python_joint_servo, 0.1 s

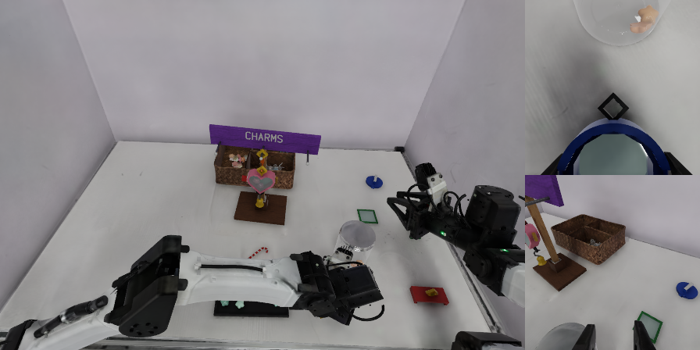R joints -1 51 22 11 -32 -9, 307 -318 205, 82 51 -27, 52 -85 -1, 27. L joints -81 151 133 -49 -24 -48, 165 -174 32, 46 -29 -84, -48 -88 4, 68. Camera -163 -11 691, 75 0 -67, 2 -100 2
right.servo_j([-0.018, 0.894, 0.390, 0.187, -0.552, -0.160])
right.gripper.move(0.027)
left.servo_j([-1.407, 2.632, 2.317, -0.853, -0.419, -0.840])
left.gripper.move(0.068)

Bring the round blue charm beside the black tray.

left.servo_j([-1.414, 2.653, 2.297, -0.841, -0.436, -0.820])
left.gripper.move(0.055)
